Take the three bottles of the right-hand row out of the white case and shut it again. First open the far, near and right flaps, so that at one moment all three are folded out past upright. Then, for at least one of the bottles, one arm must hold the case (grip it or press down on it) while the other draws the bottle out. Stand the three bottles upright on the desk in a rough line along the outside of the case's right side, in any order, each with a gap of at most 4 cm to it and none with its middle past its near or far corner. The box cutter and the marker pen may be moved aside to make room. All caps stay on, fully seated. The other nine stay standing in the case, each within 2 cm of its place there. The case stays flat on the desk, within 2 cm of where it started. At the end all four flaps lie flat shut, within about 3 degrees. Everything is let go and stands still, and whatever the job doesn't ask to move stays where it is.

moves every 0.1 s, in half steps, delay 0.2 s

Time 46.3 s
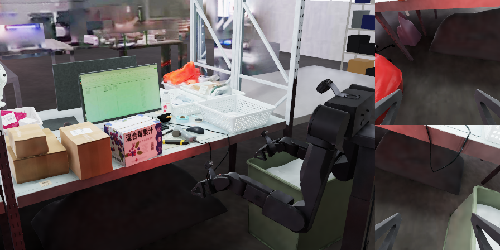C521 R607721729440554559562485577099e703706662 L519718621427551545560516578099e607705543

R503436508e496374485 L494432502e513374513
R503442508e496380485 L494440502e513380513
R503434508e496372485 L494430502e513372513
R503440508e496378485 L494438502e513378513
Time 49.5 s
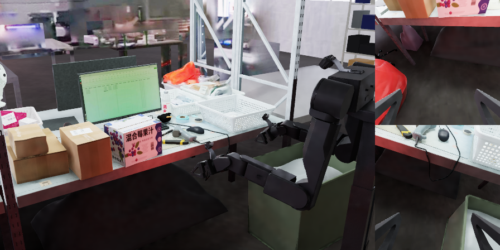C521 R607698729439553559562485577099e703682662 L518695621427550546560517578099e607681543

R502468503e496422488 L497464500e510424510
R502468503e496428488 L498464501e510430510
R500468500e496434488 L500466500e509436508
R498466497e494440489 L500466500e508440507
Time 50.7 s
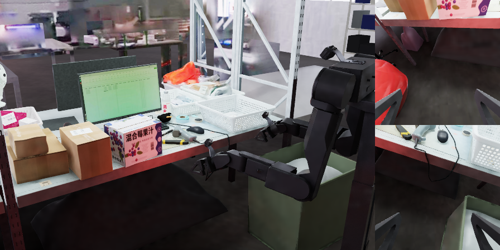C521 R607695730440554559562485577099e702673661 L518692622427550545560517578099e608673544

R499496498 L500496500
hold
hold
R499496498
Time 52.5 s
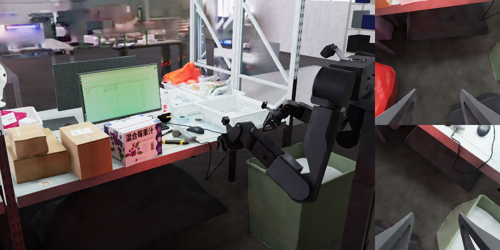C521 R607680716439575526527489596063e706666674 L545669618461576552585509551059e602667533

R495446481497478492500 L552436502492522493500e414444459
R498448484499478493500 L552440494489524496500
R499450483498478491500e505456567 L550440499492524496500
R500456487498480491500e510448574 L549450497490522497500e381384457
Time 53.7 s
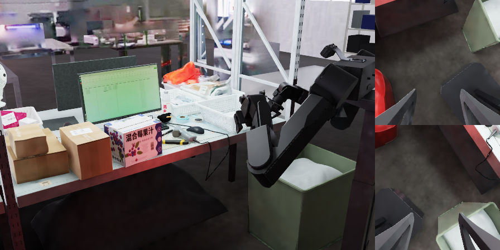C521 R607664706449586499493497600063e705650699 L566647616487586549597501525059e565634520

R510476503505490493500 L506498501e474452493
R505478496502490496500 L497498492
R500484490499492498500e503456533 L503500500
R502488496e508460529 L504502502e485470497
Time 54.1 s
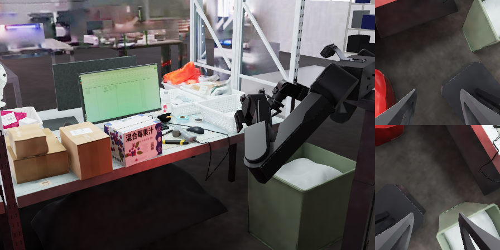C521 R607661704452588494487500599063e706643705 L566647616487586548597502524059e562629519

R512490508506498498500 L504500502e485468497
R504490502 L499496496
R503492498 L496496498
R503492500
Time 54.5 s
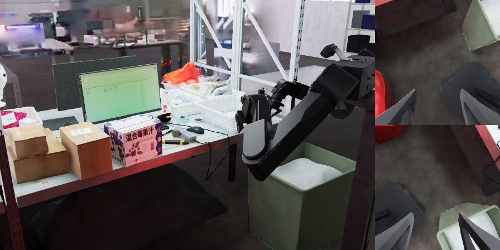C521 R607660703453588492484501599063e706639708 L567647617488587548597501523059e560626519

R504494502
R504496502
R503496500
hold
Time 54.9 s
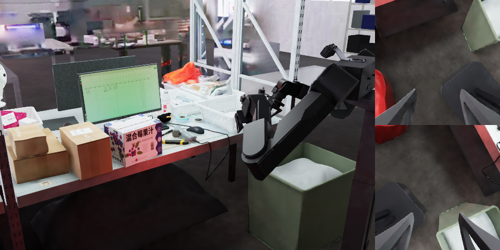C521 R607660703453588492484500599063e706639708 L566647616488587548597501524059e560625519

B504503498
B507507496
B511510494
B514512494
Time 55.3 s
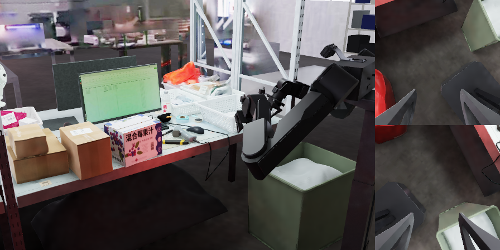C521 R607660703453588493484500599063e706639708 L566647616488587548597501523059e559625519

B516513493
B516513493
B516513493
B516514494
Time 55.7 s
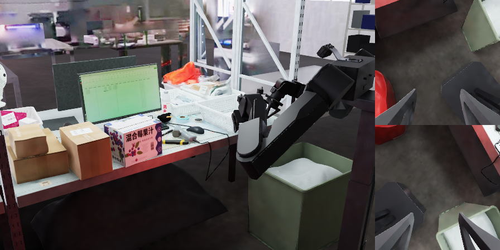C521 R605660703453588493485500599063e704639708 L563647618488587549597501522059e555625520

B516514494
B516514494
B517514493
B517513493
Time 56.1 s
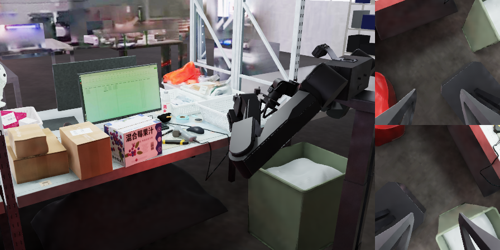C521 R601660704453588494487500599063e700639707 L558647619489587549598501521059e549625522

B517513493
B516513493
B516513494
B516514494
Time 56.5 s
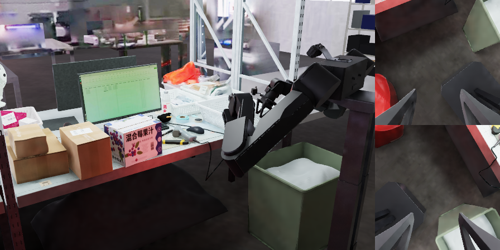C521 R598660706453588494488500599063e697639707 L554647621489587549598501520059e543625523

B516514494
B516514493
B516514493
B516513493
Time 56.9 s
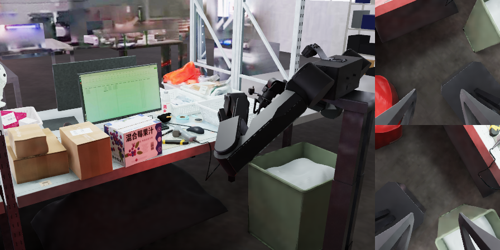C521 R594660707453588495489500599063e694639707 L549647623490587549598501519059e538625525

B516513493
B516513494
B516513494
B516514493
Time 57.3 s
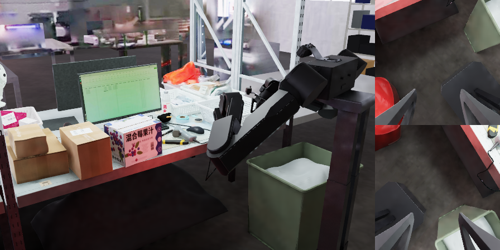C521 R591660708452588496491500600063e690639707 L545647624491587549599501517059e532625527

B516514493
B516514493
B516514494
B517513494
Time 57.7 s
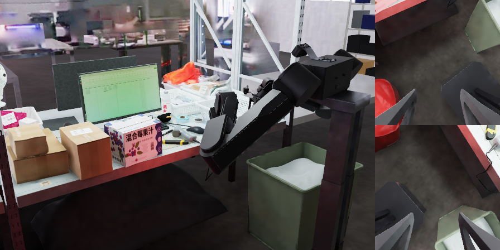C521 R588660709452588496492500600063e687639707 L540647626491587549599501516059e526625529

B517513494
B517513493
B516513493
B516514493
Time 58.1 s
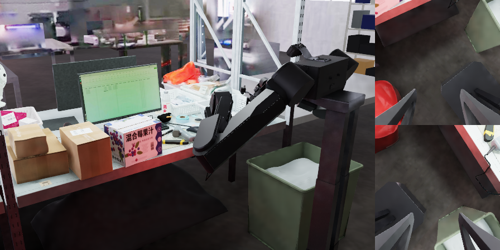C521 R584660710452588497493500600063e683639707 L536647628492587549599501515059e520625531

B516514493
B516514494
B516514494
B516514494
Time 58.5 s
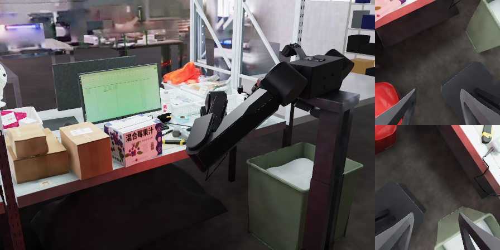C521 R581660711452588497494500600063e680639707 L532647630493587549599501513059e515625533

B516513494
B516513493
B516513493
B516513493
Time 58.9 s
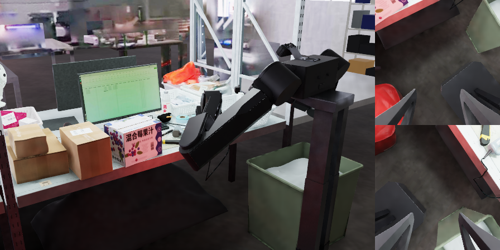C521 R577660713452588498496500600063e677639707 L527647632493587550599501512059e509625535

B516514493
B516514494
B516514494
B516514494
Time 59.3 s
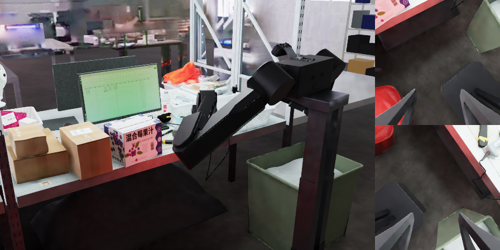C521 R574660714452588499497500600063e673639707 L523647634494587550599501511059e504625538

B516514493
B516513493
B516513493
B516513493
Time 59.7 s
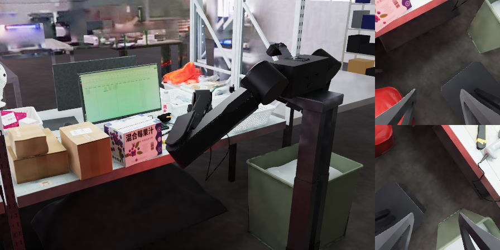C521 R571660715452588499498500600063e670639707 L518647636495587550600501509059e498625540

B516514494
B516514494
B516514494
B516514493
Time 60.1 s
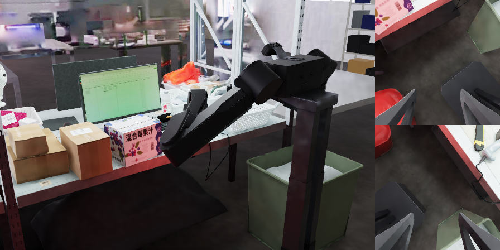C521 R568660717452588500500500600063e667639707 L514647638495587550600501508059e492625543

B516514493
B516514493
B516513493
B516513494
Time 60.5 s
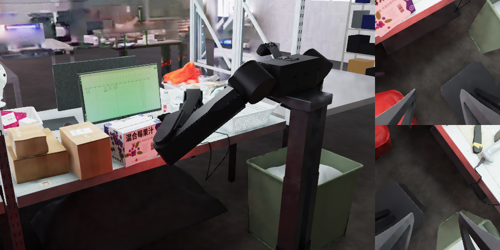C521 R564660718452588501501500600063e663639707 L510647640496587550600501507059e487625545

B516513494
B516514494
B516514493
B516514493
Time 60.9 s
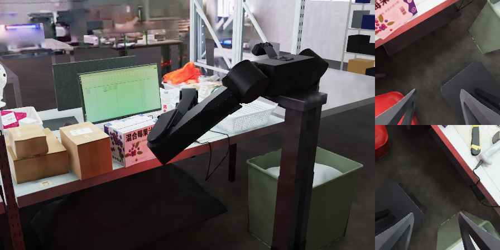C521 R561660720452588501502500600063e660639707 L506647643497587550600501506059e481625548

B517514493
B516514493
B516514494
B516514494
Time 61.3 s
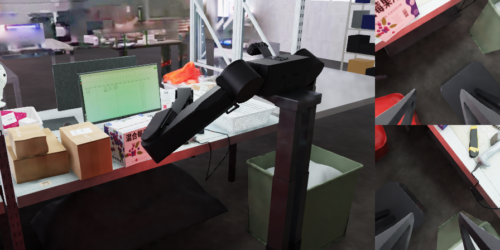C521 R558660722452588502504500600063e656639708 L501647645497587550600501504059e476625550

B516514494
B516513493
B516513493
B516513493
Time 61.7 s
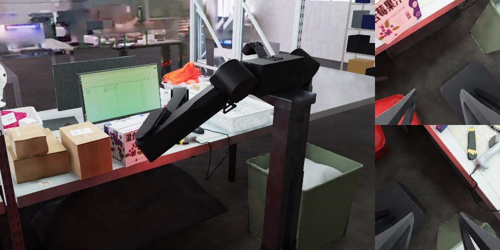C521 R555660723452588502505500600063e653639708 L497647647498587550600501503059e470625553

B516514493
B516514493
B516514494
B516514494
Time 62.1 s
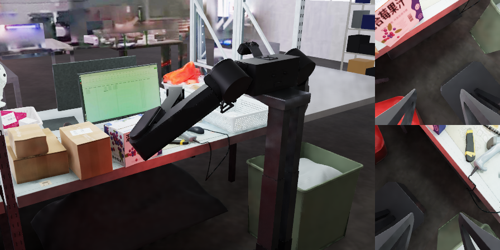C521 R552660725452588503506500600063e650639708 L493647650499587550600501502059e465625556

B516514494
B516514493
B516514493
B516514493
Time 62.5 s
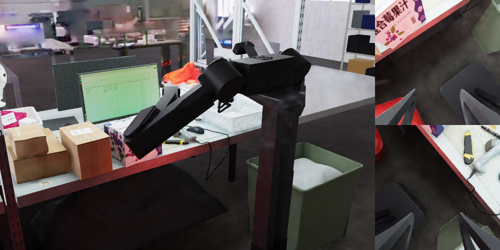C521 R548660726452588504507500600063e646639709 L489647652499587550600501500059e460625558

B516514494
B516514494
B516513494
B516513493
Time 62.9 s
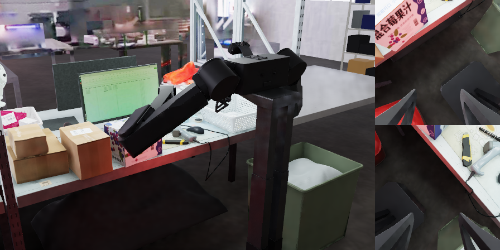C521 R545660728452588504509500600063e643639709 L485647655500587550600501499059e454625561

B516513493
B516514493
B516514493
B516514494
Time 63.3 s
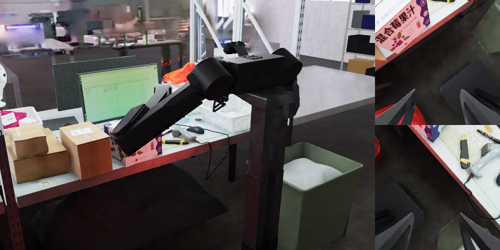C521 R542660730453588505510500599063e639639710 L481647657501587550600501498059e449625564

B516514494
B516514493
B516514493
B516514493
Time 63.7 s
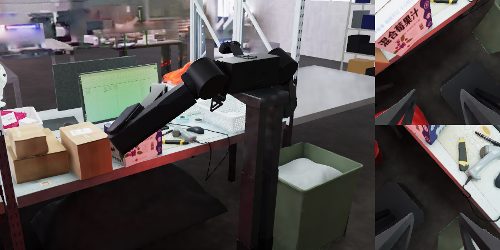C521 R539660732453588505511500599063e636639710 L476647660501587550600501496059e444625568

B516514493
B516514494
B516514494
B516514494
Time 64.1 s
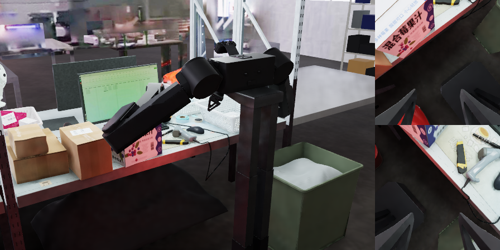C521 R536660734453588506513500599063e633639711 L472647663502587550600501495059e438625571

B516514494
B516514493
B516514493
B516514493
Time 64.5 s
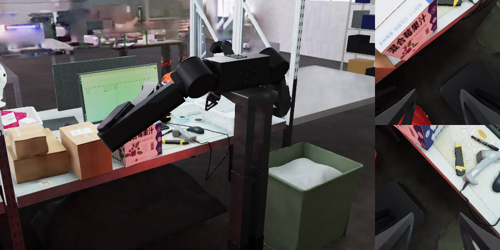C521 R533660736453588507514500599063e629639712 L468647665502587550600501494059e433625574

B516513493
B516513494
B516513494
B516514494
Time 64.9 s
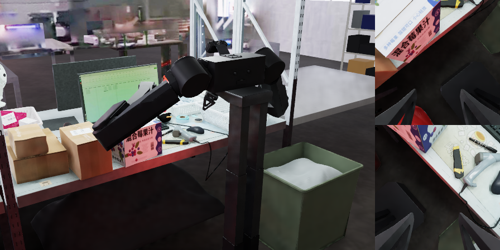C521 R530660738453588507515500599063e626639712 L464647668503587550600501492059e428625577

B516514493
B516514493
B516514493
B516514493
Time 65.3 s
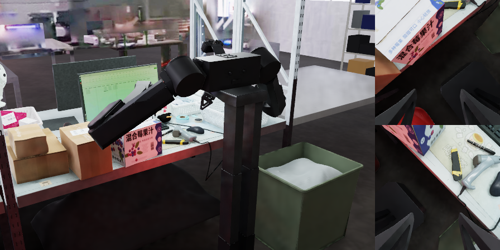C521 R527660740453588508517500599063e622639713 L461647671504587550600501491059e423625580

B516514494
B516514494
B516514494
B516514494
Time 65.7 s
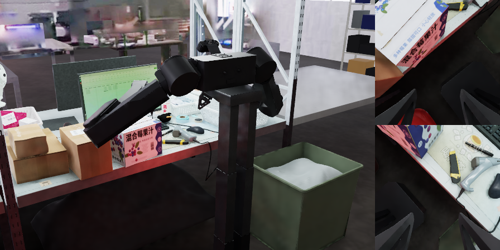C521 R524660742453588509518500598063e619639714 L457647674504587550599501490059e418625584

B516514493
B516514493
B516514493
B516514493
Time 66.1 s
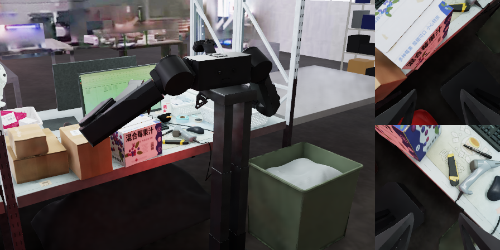C521 R521660744453588509519500598063e615639715 L453647677505587550599501489059e413625587

B515514493
B515514494
B515514494
B516514494
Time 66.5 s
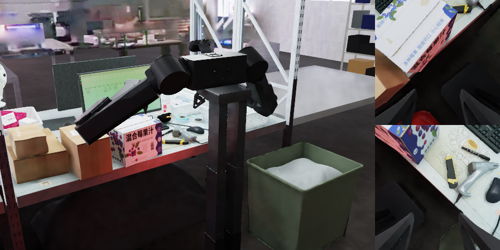C521 R518660746453588510520500598063e612639716 L449647680506587550599501487059e408625591

B516514493
B516514493
B516514493
B516514493
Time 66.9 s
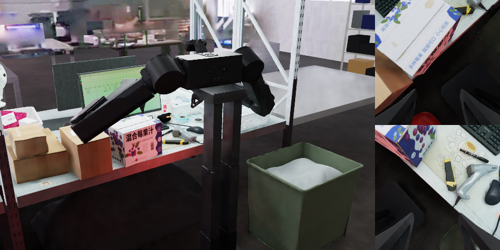C521 R515660748453588510522500598063e609639716 L445647683506587550599501486059e403625594

B516514494
B516514494
B516514494
B516514493
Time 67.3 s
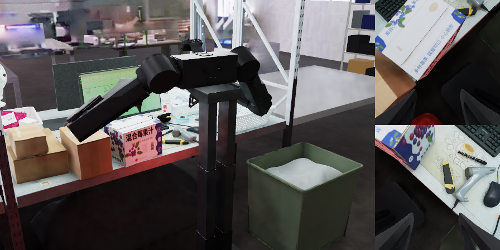C521 R512660750454588511523500597063e606639717 L441647686507587549599501485059e398625598

B516514493
B516514493
B516514493
B515514494
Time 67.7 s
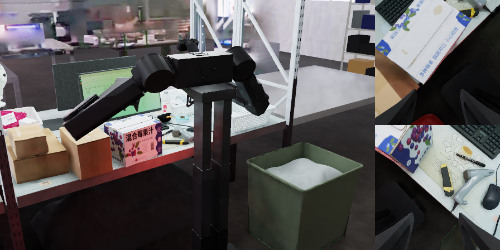C521 R509660752454588512524500597063e602639718 L438647689508587549599501483059e393625602

B515514494
B515514494
B516514494
B512510495
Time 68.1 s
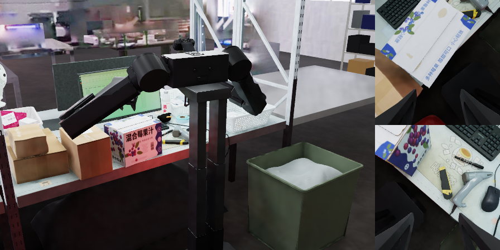C521 R506660754454588512525500597063e599639719 L434647692508587549598501482059e388625605

B508507497
B505504498
hold
hold
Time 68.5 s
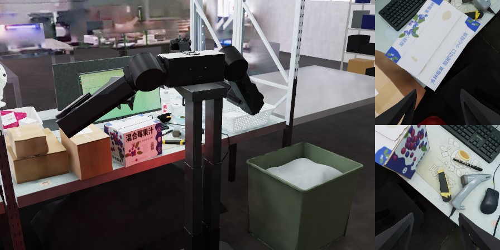C521 R504660756454588513526500596063e596639720 L431647695509587549598501481059e384625608

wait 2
R507484526496512494500 L502510519493510505500
R513466549495524488500 L505522538485520512500
R504464545500518496500e497454537 L501516543488512510500e487474561
R502470546497520496500e498448539 L502518544488514510500e485464564
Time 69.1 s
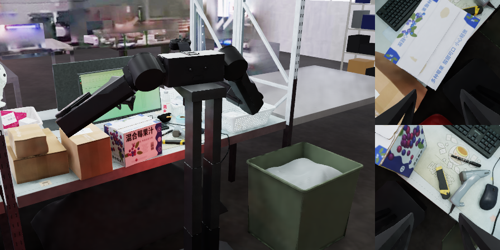C521 R505658759458590514532500595063e596638722 L431648696509589545597503475059e384624611

R526480551493526483500 L498524539483522516500
R519478548496520491500 L494520535488512510500
R513472549496520494500e496446534 L504520540488514510500e497470563
R518472556493528487500e500418545 L504526545484520514500e497456577
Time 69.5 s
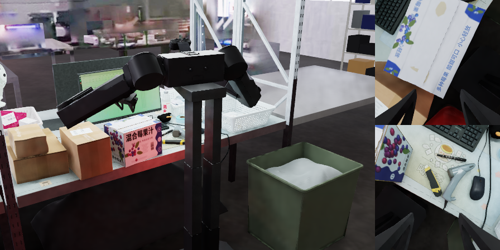C521 R506651768464592518546500589063e593630729 L432652704506593537592509463059e382620624

R523472552499520488500 L496512543489514512500
R518486531503510495500 L502518541486514511500
R513512505497504496500e514466507 L505530543481522515500
R510514503e515458510 L509528563483524516500e517450598
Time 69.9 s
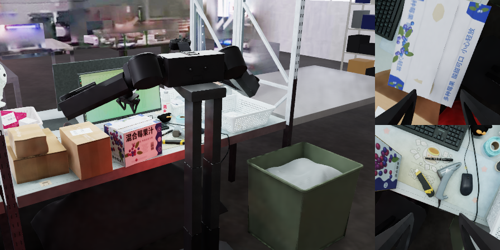C521 R507644776470593521557499582063e592619736 L433656710502596528586512451059e382614637

R518502509501502494500 L501526564482522518500e519438599
R509494509 L485514539487512516500
R506498505e510466507 L497524528492506507500
R504500504e510454512 L502532519492510507500e514470543
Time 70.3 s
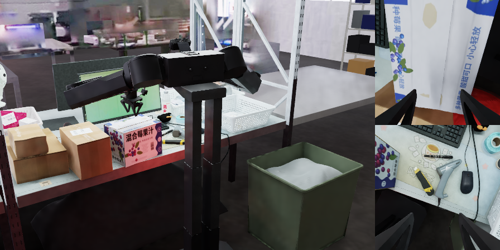C521 R508646776472594520557499582063e594614737 L434661720495599516575514435059e385608651

R514500507 L503536521489508508500e519462552
R504500500 L496512521493506510500
L496510516
R496502498e504454511 L498518504e505476516
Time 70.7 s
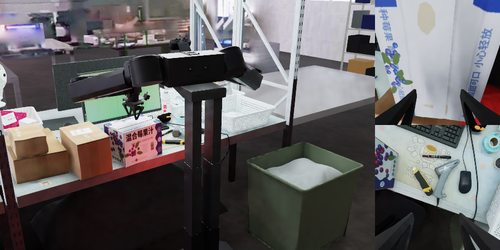C521 R509646776472594521558499582063e595610738 L434667723492599510570513430059e388603659

Re505448512 L500520500e504470518
R512494506 L495512502
R504496502 L499508506
R496498498 L503514504
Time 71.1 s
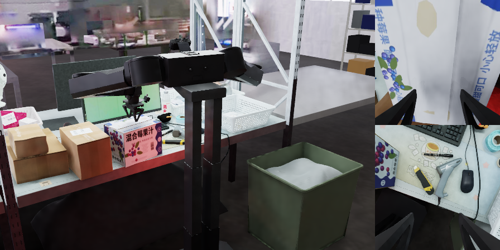C521 R509647776473594520557499582063e595605739 L434671724491599510570513430059e389600662

Re501464507 L504516502e507482517
Re501464507 L502512501e505480516
R506496501
L499490511
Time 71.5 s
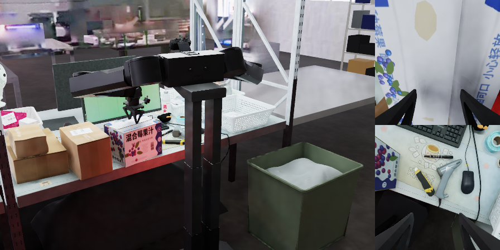C521 R508647776472594520558500582063e596603739 L435674723492599510570513430059e389599663

R496498498 L500492509
R497498496 L501492507
R497498496 L501496503
hold
